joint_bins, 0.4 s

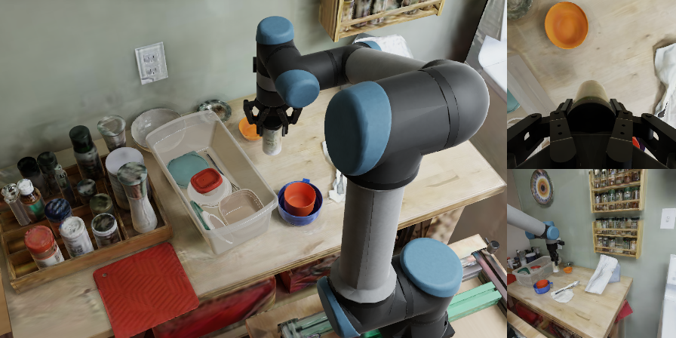R joints -183 -83 115 -121 -90 19, 491 112 142, -1 0 -100, -36 -93 0, 45. Camera -400 508 1201, 58 -23 -78, -36 -93 0

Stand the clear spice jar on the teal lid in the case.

128 123 122 139 128 128 14
